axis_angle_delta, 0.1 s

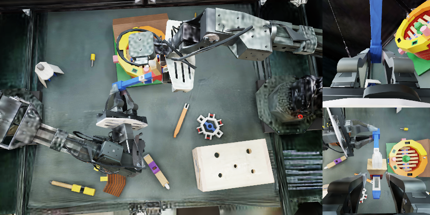R 34 -47 305, 0 37 -93, 100 2 1, 35. L 27 77 214, 97 21 -16, 1 -62 -78, 17. Camera -191 -26 901, 23 -2 -97, -5 -100 0

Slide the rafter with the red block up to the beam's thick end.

right position: 0.0 0.3 0.2; rotation: 0.75 -0.48 -0.45 0.5; gripper: 3.6
left position: 0.0 0.0 0.0; rotation: -0.97 0.20 -0.13 0.1; gripper: 0.0
